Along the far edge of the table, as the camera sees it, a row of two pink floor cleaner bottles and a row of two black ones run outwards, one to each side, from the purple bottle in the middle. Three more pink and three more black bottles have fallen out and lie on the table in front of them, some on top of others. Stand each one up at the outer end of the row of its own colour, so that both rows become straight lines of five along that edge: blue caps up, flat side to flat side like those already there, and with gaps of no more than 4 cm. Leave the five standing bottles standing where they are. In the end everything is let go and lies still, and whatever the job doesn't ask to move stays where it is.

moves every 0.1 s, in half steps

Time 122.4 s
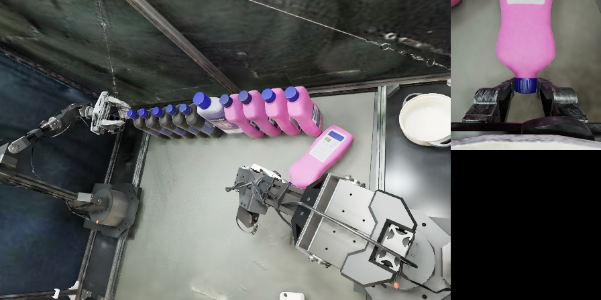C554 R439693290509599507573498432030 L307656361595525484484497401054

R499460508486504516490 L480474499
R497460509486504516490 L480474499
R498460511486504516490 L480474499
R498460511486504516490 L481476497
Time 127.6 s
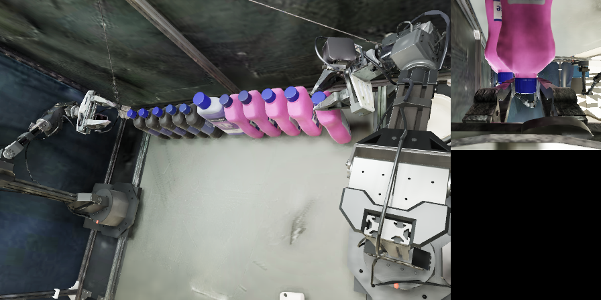C554 R466652328408538495505499400030 L300648360595525484484499401054

R497482519503514506490
R497482517503514506490
R495482517503512506490
R497480517503512506490
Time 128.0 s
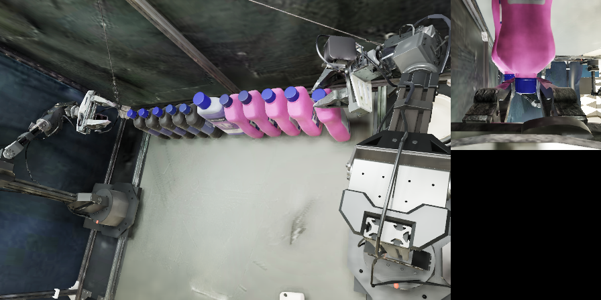C554 R466653330408538501498499400030 L300648360595525484484499401054

R497480517503512506490
R497480517503514506490
R496480515503512506490
R496480515503512506490
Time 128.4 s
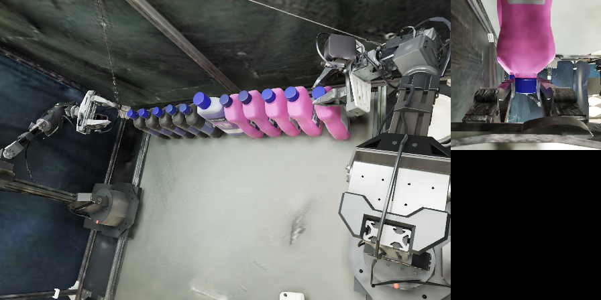C554 R466653332408538507492498400030 L300648360595525484484499401054

R497478517505512505490
R497478517505512505490
R497480519505512505490
R496480515503510506490
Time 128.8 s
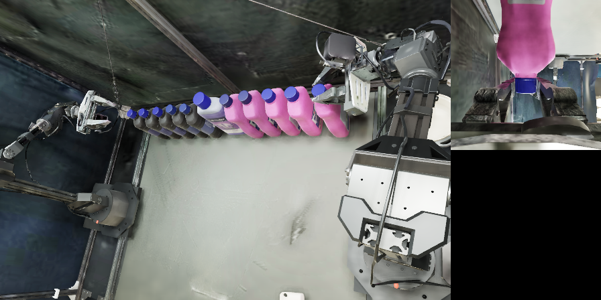C554 R466654334408538512487499401030 L300648360595525484484499401054

R496478511503508506490
R497476507505504505490
R497478507505504505490
R497478505503502506490
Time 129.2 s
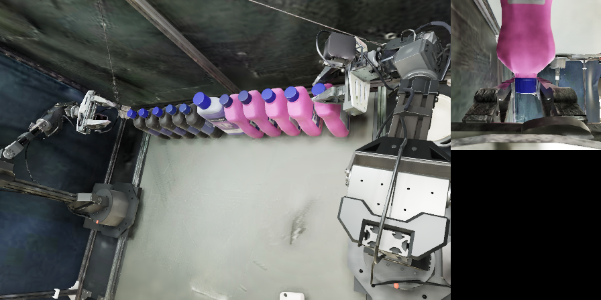C554 R466653334409538513485499401030 L300648360595525484484499401054

R497476505503502506490
R497482505
R499488504
R501492504
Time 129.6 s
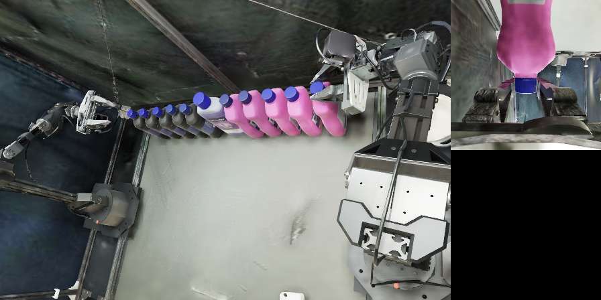C554 R465652334408536514484499401030 L300648360595525484484499401054

R499492504
R501496504
hold
hold
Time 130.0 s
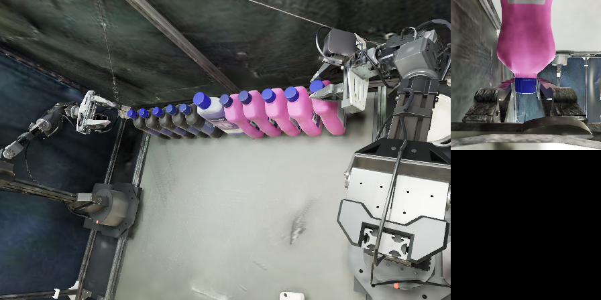C554 R465651335408536514484499401030 L300648360595525484484499401054

hold
R498504500
R498508502500502502490
R496510503
R494514501
R495520497
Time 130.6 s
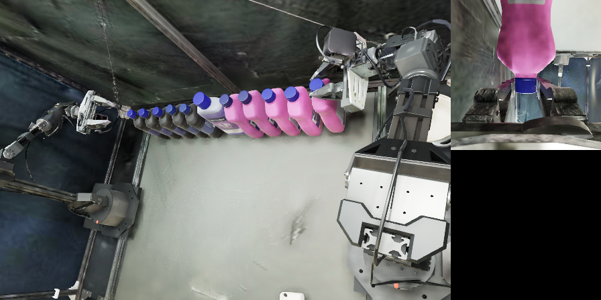C554 R465651336408535516483501401030 L300648360595525484484499401054

R495522497
R495524497
R495526497
R495526497496500503490
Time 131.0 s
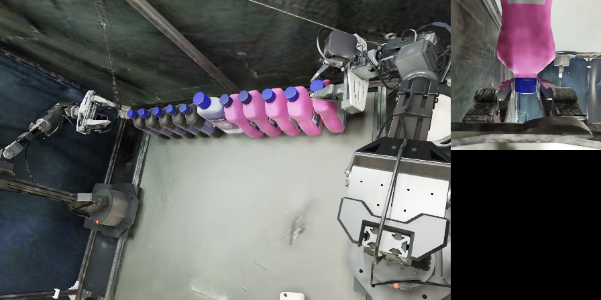C554 R465652336408535517483501401030 L300648360595525484484499401054

R495522497
R495518497
R495516495
R495516495
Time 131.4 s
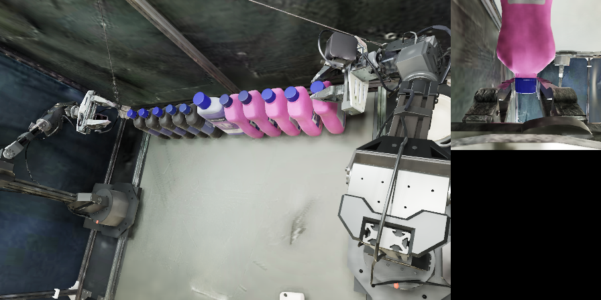C554 R465654336408535517483501402030 L300648360595525484484499401054

R497512496
R497508496
R498502498
hold
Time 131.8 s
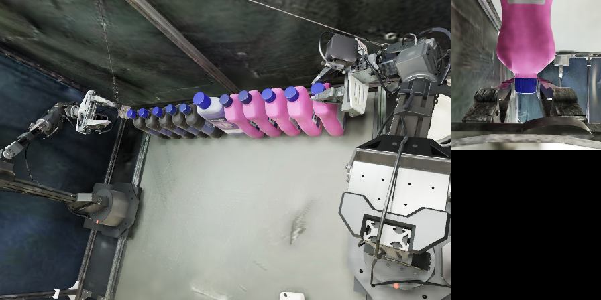C554 R465655336408535516483500402030 L300648360595525484484499401054

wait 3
R500500500500500500526
R500500500500500500526
R500502498500500500521
R502504498
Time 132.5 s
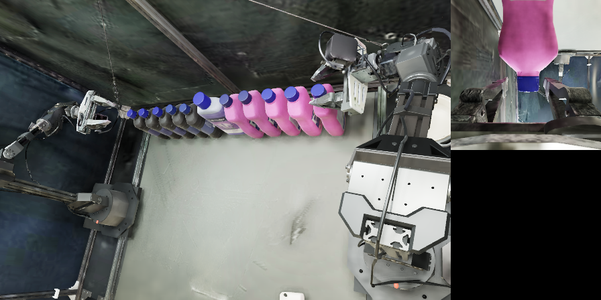C554 R464654336407534516483500402054 L300648360595525484484499401054

R502504498
R502504498
R502504498
R510494496
R515486495
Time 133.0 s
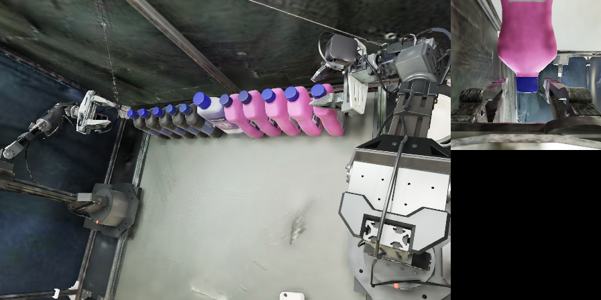C554 R464654335407534515484499401054 L300648360595525484484499401054

R520480497
R526474498
R528470497
R528468497
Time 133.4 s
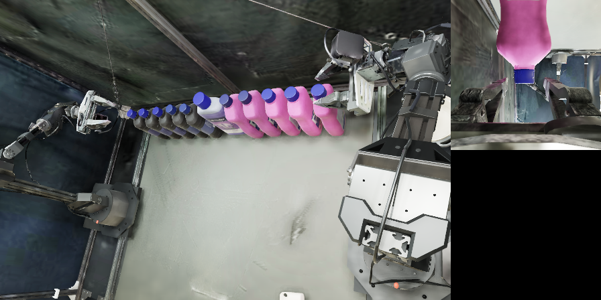C554 R468651334407534515484499401054 L300648360595525484484499401054

R528466497
R528468496
R528468496
R529470493
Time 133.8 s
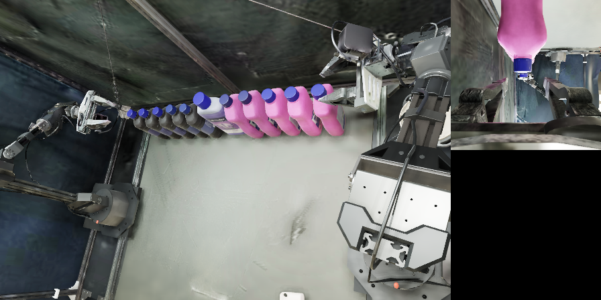C554 R471647332407534515484499401054 L300648360595525484484499401054

R529470493
R529468493
R527468492
R522474496
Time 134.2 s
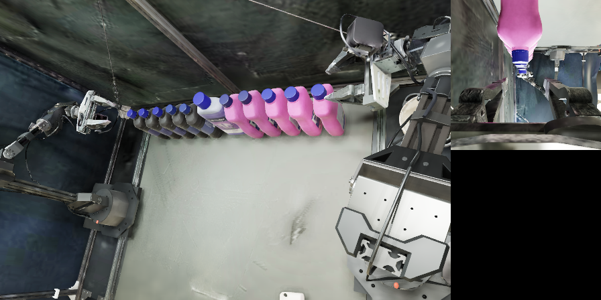C554 R475643331407534515484499401054 L300648360595525484484499401054

R514484500
R511490502
R509492503
R509492503
R507492503
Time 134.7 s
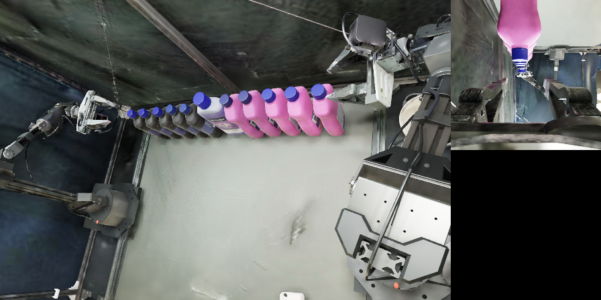C554 R476642330407534515484499401054 L300648360595525484484499401054

R507492505
R507494503
R502496502
hold
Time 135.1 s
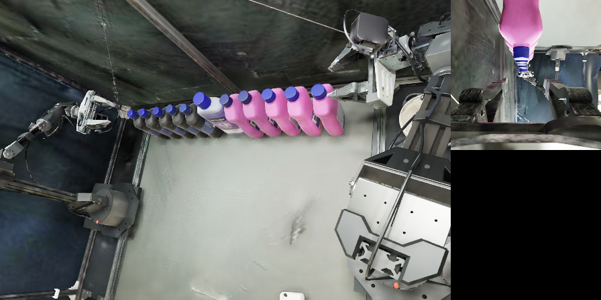C554 R476641331407534516483500401054 L300648360595525484484499401054

hold
hold
hold
hold
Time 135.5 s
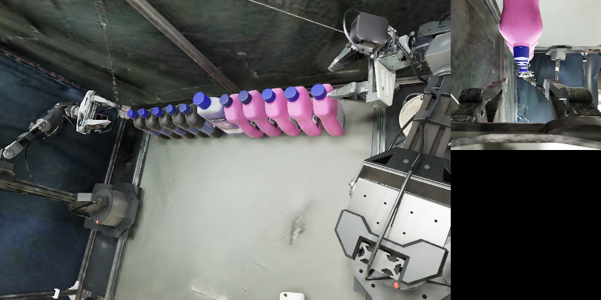C554 R476641331407534516483500401054 L300648360595525484484499401054

hold
hold
hold
hold
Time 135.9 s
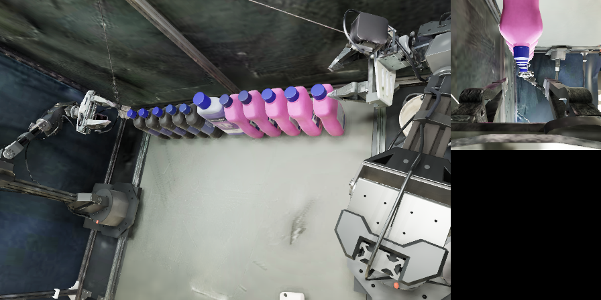C554 R476641331407534516483500401054 L300648360595525484484499401054

hold
hold
hold
hold
